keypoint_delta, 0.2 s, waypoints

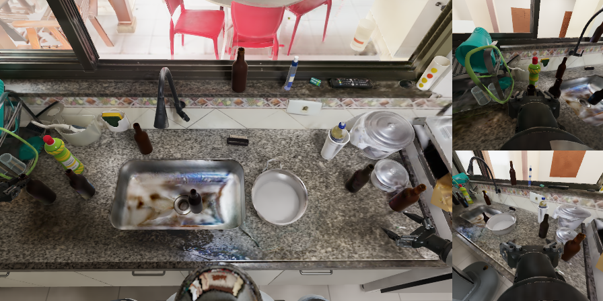R 574 939 307, -42 57 71, 87 1 50, 102. L -720 947 457, 22 52 83, 97 -1 -26, 27. Camera 1151, 1 85 52, 100 -1 0

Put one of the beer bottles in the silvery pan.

L531466492482497506535496494
